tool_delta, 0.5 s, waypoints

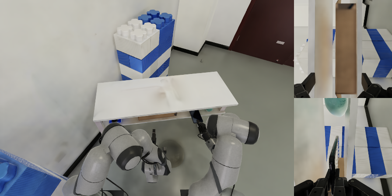R 423 1086 616, -33 -1 94, 3 100 2, 11. L 41 1058 510, 6 0 100, 0 100 0, 88. Camera 1706, -1 78 63, 100 1 0

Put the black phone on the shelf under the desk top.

R506515542499501504489 L500500500500500500501
